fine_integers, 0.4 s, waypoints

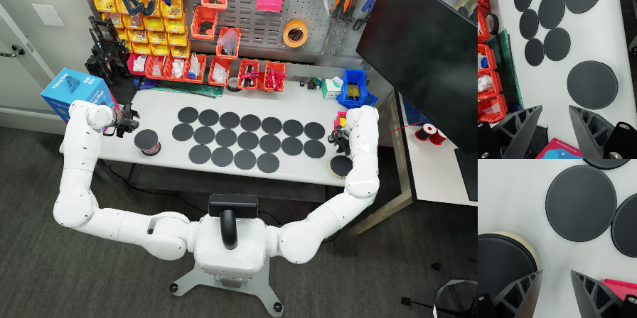R 512 -479 61, 9 2 -100, 98 19 9, 32. L 495 448 222, 50 -17 -85, -80 27 -53, 32. Camera -194 -13 1202, 48 1 -88, 5 -100 2
51226,-47856,6078,19551,23829,1102,3175,49539,44846,22153,-16034,22256,-6436,3167

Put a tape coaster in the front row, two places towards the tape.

51450,-48687,5290,19524,23845,1095,3190,49552,44851,22163,-16063,22235,-6433,3201
